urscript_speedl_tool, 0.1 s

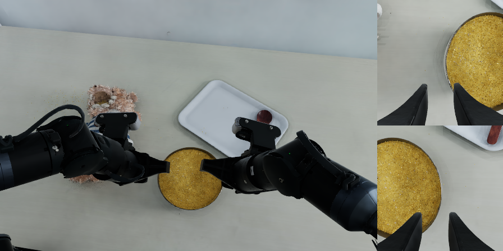R 88 536 207, -20 94 27, 96 24 -14, 23. L -96 537 227, 26 92 30, 96 -23 -13, 26. Camera 677, 0 85 53, 100 0 0

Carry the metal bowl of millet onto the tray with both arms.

speedl(in_tool([0.001, -0.002, 0.089, 0.05, 0.03, 0.07]), a=5) # right
rq_move(195) # right
speedl(in_tool([-0.015, 0.020, 0.102, 0.00, 0.00, 0.00]), a=5) # left
rq_move(189) # left
